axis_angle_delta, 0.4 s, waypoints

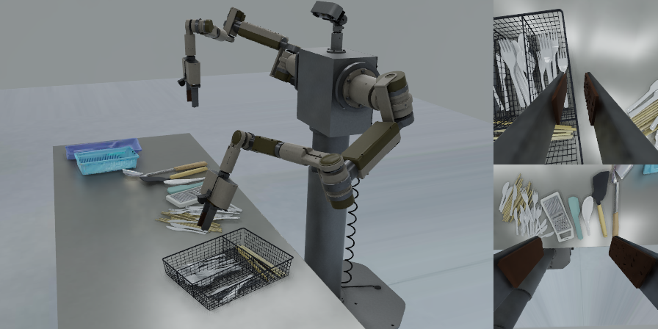R 426 -388 382, -1 -1 -100, -4 -100 1, 84. L 552 194 118, 42 7 -90, 16 -99 0, 21. Camera 952 1671 878, -33 -88 -34, -94 35 0

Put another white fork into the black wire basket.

right position: 0.0 0.0 0.0; rotation: -0.11 0.99 0.00 0.1
left position: -7.0 -14.8 -0.7; rotation: -0.03 0.03 -1.00 13.5; gripper: 2.1
